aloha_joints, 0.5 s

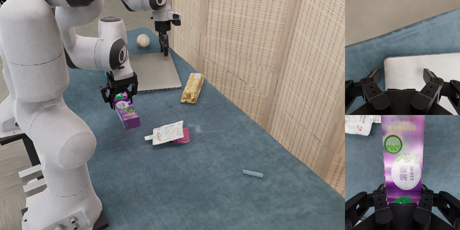R joints 13 2 33 -153 -4 154 101, 285 56 91, 0 -1 -100, -99 10 0, 52. L joints 13 49 4 -83 -20 120 3, 657 394 27, -10 -28 -95, -32 -90 30, 80. Camera -71 -918 890, 39 66 -64, 86 -51 0
[0.227, 0.860, 0.071, -1.452, -0.341, 2.103, 0.044, 0.94, 0.235, 0.040, 0.579, -2.663, -0.071, 2.689, 1.767, 0.62]

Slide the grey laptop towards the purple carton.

[0.227, 0.861, 0.071, -1.452, -0.341, 2.103, 0.044, 0.94, 0.232, 0.018, 0.587, -2.663, -0.038, 2.671, 1.740, 0.61]
